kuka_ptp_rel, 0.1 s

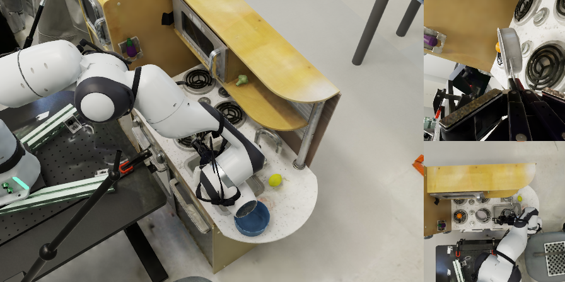R joints -18 73 -24 -79 74 76 85, 530 -114 192, 7 95 -30, 41 -30 -86, 3. Camera 191 -794 1363, 28 46 -84, 86 -51 0

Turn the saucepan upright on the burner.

PTP_REL {A1 -0.21, A2 0.93, A3 -0.08, A4 0.30, A5 0.66, A6 0.35, A7 3.98}
GRIP(0.0)
